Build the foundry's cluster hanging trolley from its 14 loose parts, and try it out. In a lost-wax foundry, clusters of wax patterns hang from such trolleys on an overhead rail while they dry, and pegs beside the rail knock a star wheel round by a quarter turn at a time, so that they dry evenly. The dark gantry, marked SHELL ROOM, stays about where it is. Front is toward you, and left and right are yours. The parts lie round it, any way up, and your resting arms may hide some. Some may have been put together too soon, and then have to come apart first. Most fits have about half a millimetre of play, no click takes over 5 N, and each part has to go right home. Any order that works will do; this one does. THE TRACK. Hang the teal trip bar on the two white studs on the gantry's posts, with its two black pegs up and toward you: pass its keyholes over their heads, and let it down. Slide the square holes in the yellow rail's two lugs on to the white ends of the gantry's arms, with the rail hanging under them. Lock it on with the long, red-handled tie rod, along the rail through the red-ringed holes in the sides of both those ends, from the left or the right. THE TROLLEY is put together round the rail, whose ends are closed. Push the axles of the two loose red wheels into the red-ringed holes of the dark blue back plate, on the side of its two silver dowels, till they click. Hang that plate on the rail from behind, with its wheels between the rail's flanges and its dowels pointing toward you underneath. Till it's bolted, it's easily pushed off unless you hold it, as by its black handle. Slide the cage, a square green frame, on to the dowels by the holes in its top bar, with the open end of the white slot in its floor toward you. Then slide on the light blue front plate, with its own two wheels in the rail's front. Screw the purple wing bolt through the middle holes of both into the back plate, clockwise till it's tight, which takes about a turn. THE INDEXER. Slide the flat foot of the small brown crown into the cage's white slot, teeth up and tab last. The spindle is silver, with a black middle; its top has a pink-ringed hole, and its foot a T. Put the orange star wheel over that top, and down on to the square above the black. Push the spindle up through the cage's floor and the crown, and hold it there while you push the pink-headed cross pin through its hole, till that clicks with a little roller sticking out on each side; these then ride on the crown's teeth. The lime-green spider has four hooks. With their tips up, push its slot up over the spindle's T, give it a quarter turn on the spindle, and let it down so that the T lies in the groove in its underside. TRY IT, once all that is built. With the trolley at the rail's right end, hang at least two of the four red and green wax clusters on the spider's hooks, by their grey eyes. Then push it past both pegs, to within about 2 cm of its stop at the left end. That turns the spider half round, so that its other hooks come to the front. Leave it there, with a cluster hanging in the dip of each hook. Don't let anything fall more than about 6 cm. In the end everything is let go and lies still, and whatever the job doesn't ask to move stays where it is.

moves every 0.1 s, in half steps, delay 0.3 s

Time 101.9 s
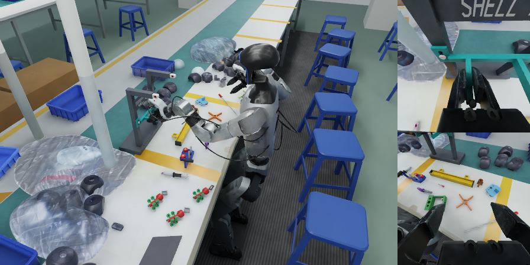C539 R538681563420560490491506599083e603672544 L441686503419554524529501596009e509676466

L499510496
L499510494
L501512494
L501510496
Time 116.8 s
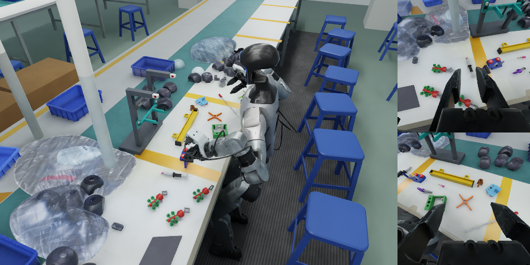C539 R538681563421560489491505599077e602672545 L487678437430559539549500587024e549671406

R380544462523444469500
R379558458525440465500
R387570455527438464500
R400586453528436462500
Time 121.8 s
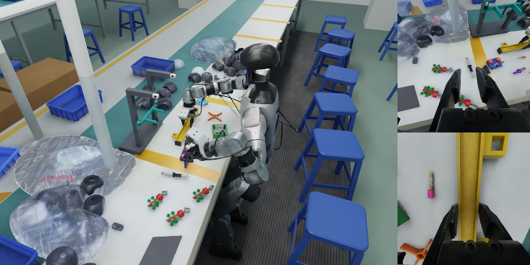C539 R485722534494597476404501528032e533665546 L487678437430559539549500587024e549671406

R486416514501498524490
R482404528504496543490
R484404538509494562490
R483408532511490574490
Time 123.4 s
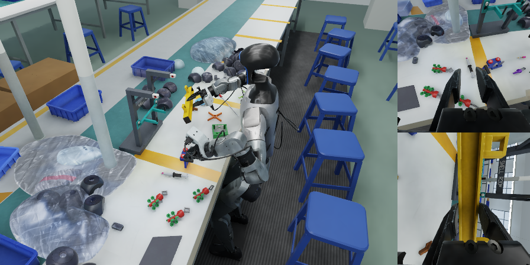C539 R487682528411538475460408502032e566663563 L487678437430559539549500587024e549671406

R476408400497510548490e395574412
R462410430494530540490e387558387
R448424495496552526490
R447438543502562514490
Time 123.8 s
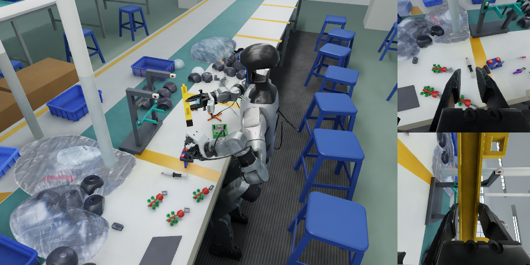C539 R485666502407504463496400500032e553675553 L487678437430559539549500587024e549671406

R451456562501560504490
R454458552502550500490
R464462523500532502490
R472460498499518506490
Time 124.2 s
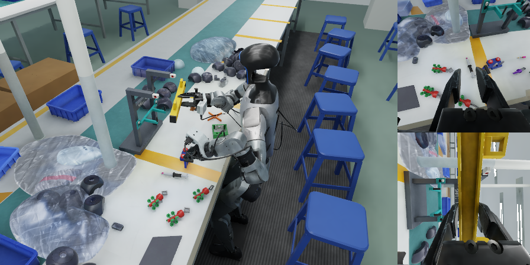C539 R476658501401497489503400499032e539679540 L487678437430559539549500587024e549671406

R485468490499506508490
R494474497499504508490
R499478504499502508490
R502476502499502510490
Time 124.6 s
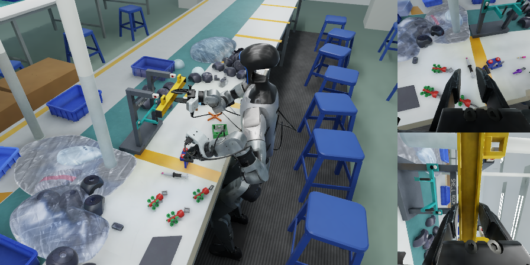C539 R470655504400499506500400497032e532676533 L487678437430559539549500587024e549671406

R502474502499500510490
R502474500499500510490
R502480500497500508490
R502486500
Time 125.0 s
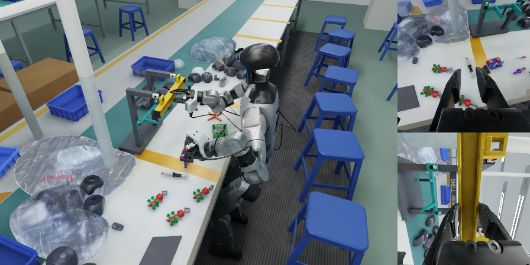C539 R469654504400499507500400497032e531675532 L487678437430559539549500587024e549671406

R500492498
R500496498
hold
hold
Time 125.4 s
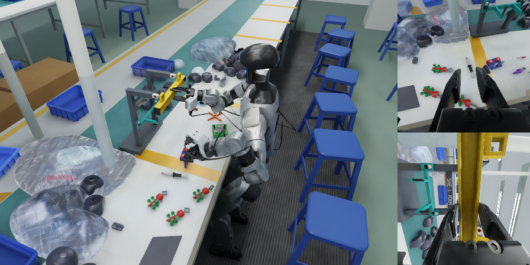C539 R469652504400496507503400498032e531675532 L487678437430559539549500587024e549671406

hold
R498502502500500498490
R496504499499498496490
R494506499497498493490
R494510497497498492490
R492508499499498494490
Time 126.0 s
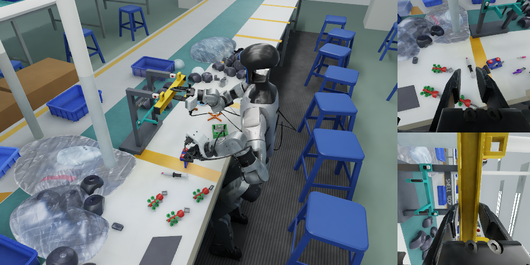C539 R469651504400496507504400499032e531675531 L487678437430559539549500587024e549671406

R490508501499498494490
R490506501
R490502501
R490504501e495490505
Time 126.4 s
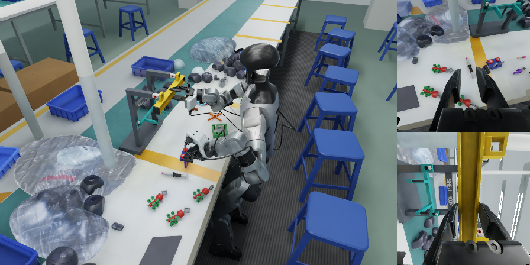C539 R469652504400498507502400500032e530675531 L487678437430559539549500587024e549671406

R488504502
R488506502
R487506506
R487506508
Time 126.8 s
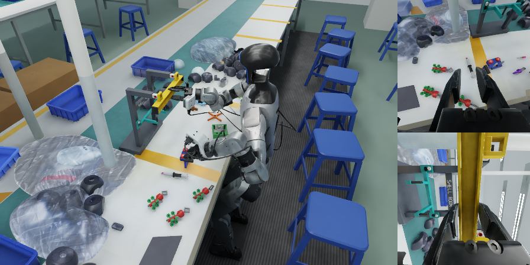C539 R467652504400499506501400501032e530674531 L487678437430559539549500587024e549671406

R485508508
R485510508
R500500500500500500490
R500500500
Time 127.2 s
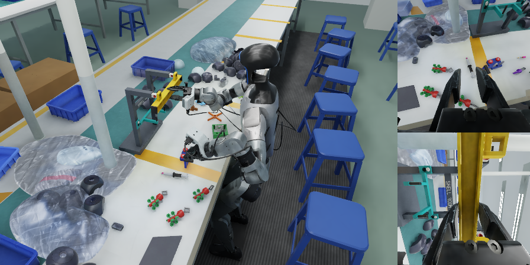C539 R466651504400498505502400501032e530673532 L487678437430559539549500587024e549671406

hold
hold
hold
R500502502
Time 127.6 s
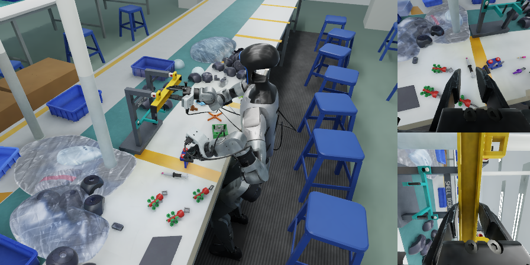C539 R465651504400497505503400501032e529673532 L487678437430559539549500587024e549671406

R502502500
R502504500502502498490
R502504500
R502504502503502496490
R502504502
R504504503503502496490
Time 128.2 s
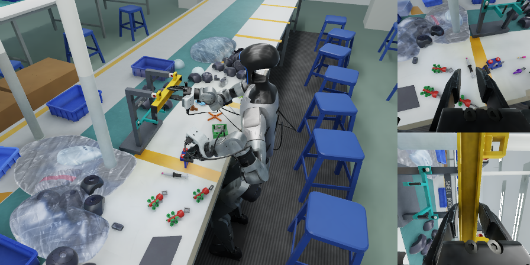C539 R466651504400498505502400501032e529673532 L487678437430559539549500587024e549671406

R504504503
R503504505505504497490
R503504505505504497490
R501502504
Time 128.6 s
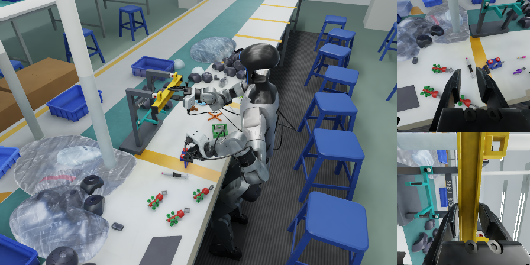C539 R467652504400499505501400502032e529673532 L487678437430559539549500587024e549671406

hold
hold
hold
hold
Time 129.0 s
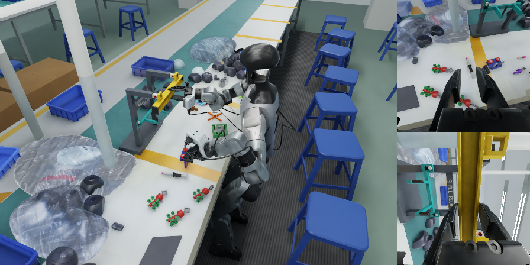C539 R467652504400501507499400500032e529673532 L487678437430559539549500587024e549671406

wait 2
R500502498
R498502498
R498504498
R499504496500500502490
R499504496
R499504496
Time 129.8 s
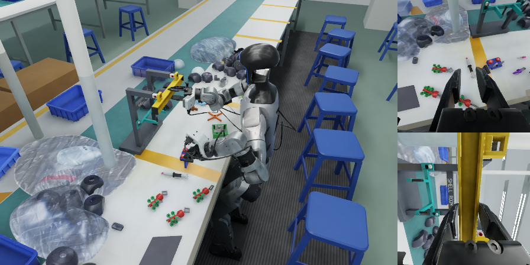C539 R467652504400501508499400499032e529673532 L487678437430559539549500587024e549671406

R498504498
R496504499
R494504499
R494504499
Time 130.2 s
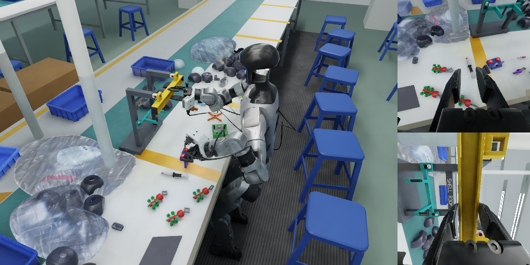C539 R467652504400499508500400499032e529673531 L487678437430559539549500587024e549671406

R494504501
R494502501
R494502501
R500500500500500500490
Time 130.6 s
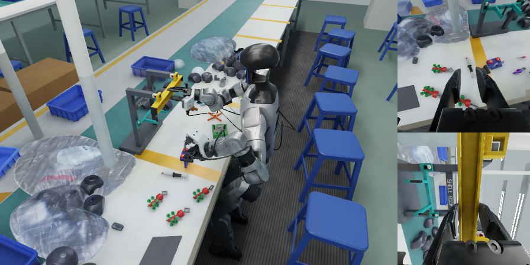C539 R466652504400499508501400499032e529673531 L487678437430559539549500587024e549671406

R500500500
R502500500
hold
hold
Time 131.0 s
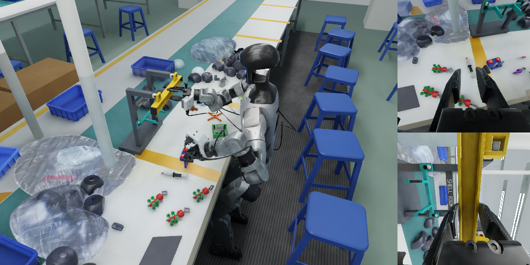C539 R466652504400499508501400499032e529673531 L487678437430559539549500587024e549671406

R502502500
R502502500498500498490
R502504500
R498504502
R496502501
R493502503
R491504505
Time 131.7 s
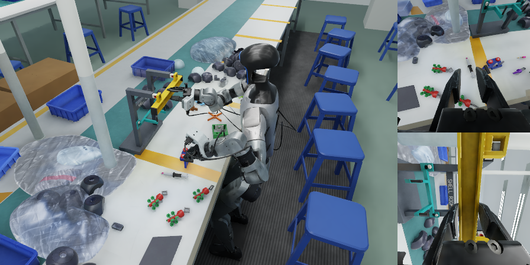C539 R466653504400500508500400499032e529673531 L487678437430559539549500587024e549671406

R489504505
R487504504
R491504505
R491504505
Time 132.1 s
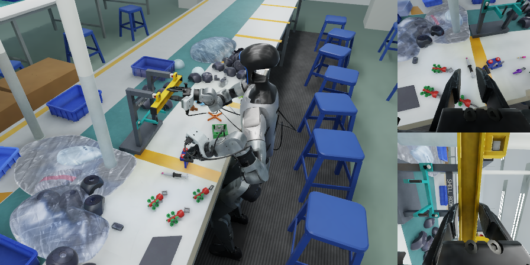C539 R465652504400499508501400499032e529673531 L487678437430559539549500587024e549671406

R489504505
R489504505
R489504505
R489504505
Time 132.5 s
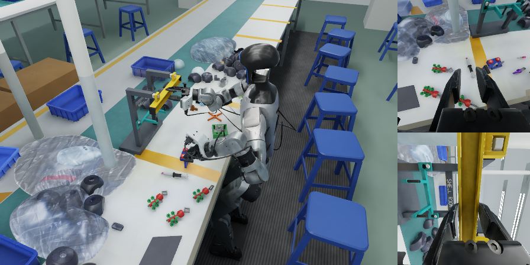C539 R464653505400499508501400499032e529673531 L487678437430559539549500587024e549671406

R490504503
R490504503
R489504505
R492504503
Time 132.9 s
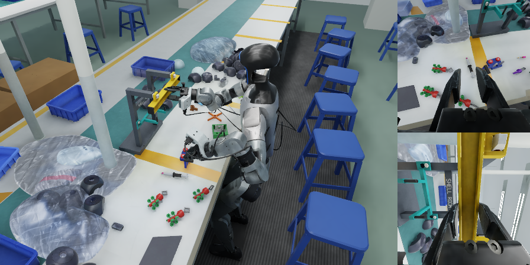C539 R463653505400499508501400499032e529673531 L487678437430559539549500587024e549671406

R494504501
R496504501
R496504501
R496504501
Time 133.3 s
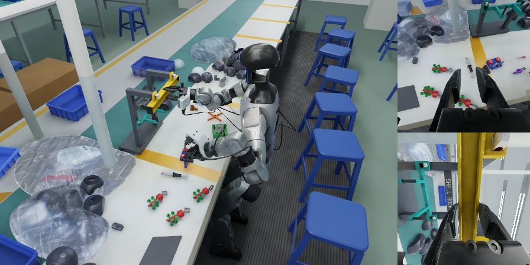C539 R462653506400499508501400499032e529673531 L487678437430559539549500587024e549671406

R498504502
hold
hold
R498502500500500498525
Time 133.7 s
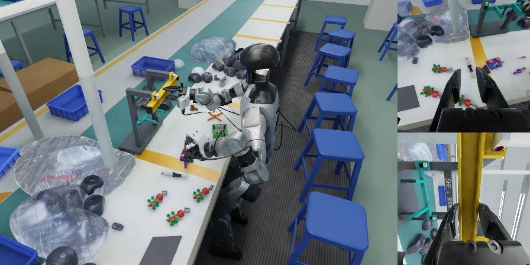C539 R461653506400499508501400499032e529673531 L487678437430559539549500587024e549671406

R498502500500500498525
R500502500500500498521
R500506500500500498505
R500506500
R500504500
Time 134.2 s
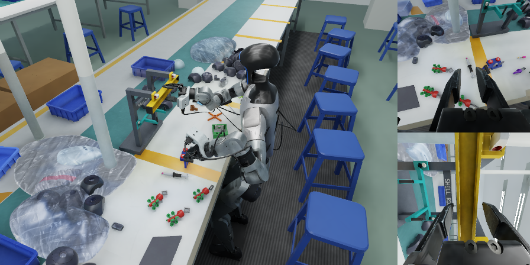C539 R461652506400499508501400500053e529672531 L487678437430559539549500587024e549671406

R500504500
hold
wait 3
R512502498
R523500497
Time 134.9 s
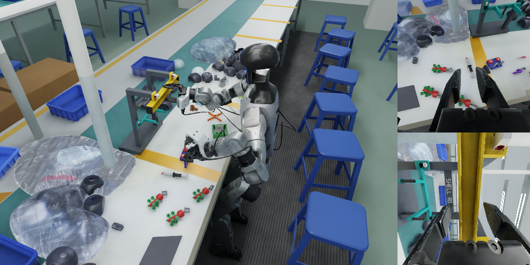C539 R461653506400500508500400500055e529673531 L487678437430559539549500587024e549671406

R533496499
R535494499
R540496500
R548496501500500500500
R552508532510490487472
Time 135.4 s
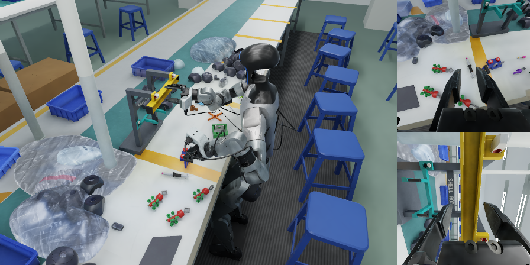C539 R465653505400501508499400499055e530673533 L487678437430559539549500587024e549671406

R552520558518482474472
R546534575522480463483
R542536571518480460500
R538536576517486464500
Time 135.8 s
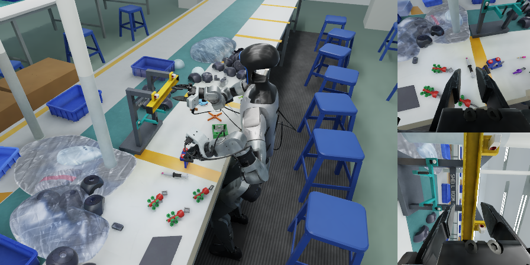C539 R472654510400505507495400495038e533672538 L487678437430559539549500587024e549671406

R538536576519488466500
R538534574518492470500
R537532578518496472500
R539532580516498472500
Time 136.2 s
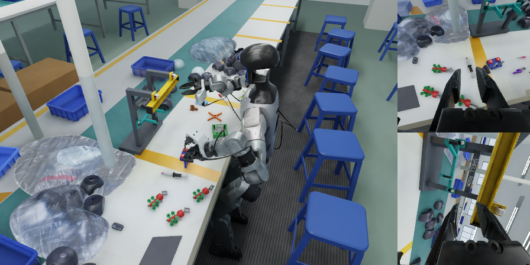C539 R480663527405531501470407479029e549664558 L487678437430559539549500587024e549671406

R538532586518500474500
R544538599520506473500e584444508
R547540608520508471500e573440498
R550538614520510471500
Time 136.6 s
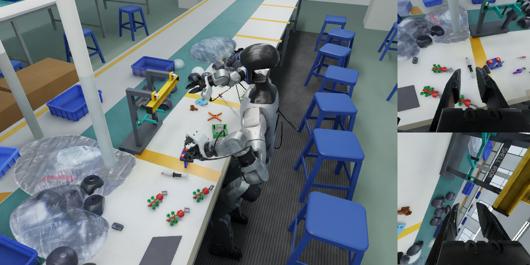C539 R488672543413549506452418468029e565655565 L487678437430559539549500587024e549671406

R550536618520512473500
R552540617518512472500
R552540617518514472500
R554542615516512470500
